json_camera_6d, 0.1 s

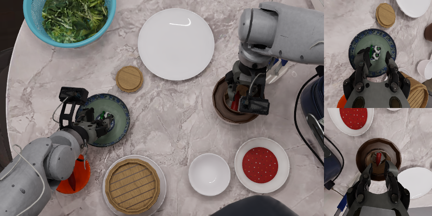R 207 -34 1073, -6 58 81, -99 -13 2, 33. L -166 29 1102, 34 -36 87, 94 7 -34, 40. Camera 1153, 0 -22 -98
{"right": {"position": [0.207, -0.034, 1.073], "rotation": [-0.117, 0.804, -0.583, -0.991, -0.128, 0.023], "gripper": 0.033}, "left": {"position": [-0.166, 0.029, 1.102], "rotation": [-0.062, -0.932, -0.357, 0.937, 0.069, -0.343], "gripper": 0.040}}

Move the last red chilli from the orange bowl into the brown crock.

{"right": {"position": [0.207, -0.034, 1.073], "rotation": [-0.117, 0.804, -0.583, -0.991, -0.128, 0.023], "gripper": 0.034}, "left": {"position": [-0.166, 0.029, 1.102], "rotation": [-0.063, -0.932, -0.358, 0.937, 0.068, -0.344], "gripper": 0.040}}
